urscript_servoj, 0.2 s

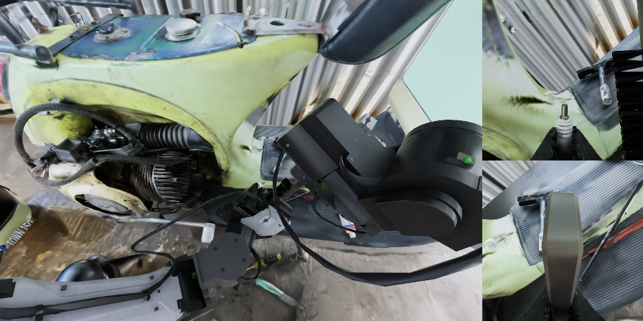R joints 49 83 79 -59 35 81, 291 -125 237, 67 -11 -73, -52 -77 -37, 11. L joints -65 98 35 57 -47 34, 284 -13 173, 94 -32 -8, -30 -74 -61, 11. Camera 70 16 553, 61 1 -79, 1 -100 0
servoj([0.8499, 1.4414, 1.3848, -1.0367, 0.6135, 1.4194]) # right
rq_move(225) # right
servoj([-1.1356, 1.7040, 0.6170, 0.9890, -0.8164, 0.5895]) # left
rq_move(224) # left

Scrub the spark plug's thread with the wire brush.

servoj([0.8673, 1.4056, 1.3307, -0.9857, 0.6271, 1.3720]) # right
rq_move(255) # right
servoj([-1.1255, 1.7067, 0.5868, 0.9412, -0.8974, 1.2305]) # left
rq_move(255) # left
